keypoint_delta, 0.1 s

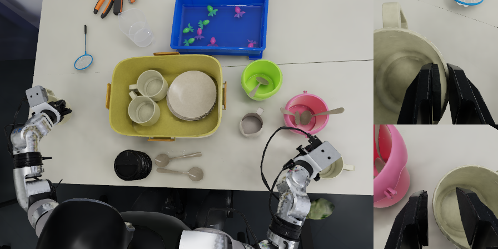R 219 790 49, 57 67 48, 65 -1 -76, 33. L -556 764 213, -18 77 62, 96 -1 29, 9. Camera 874, -18 97 16, 98 18 0

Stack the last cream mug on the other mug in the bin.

R502515504495500503501500497 L519475506513500499528500509
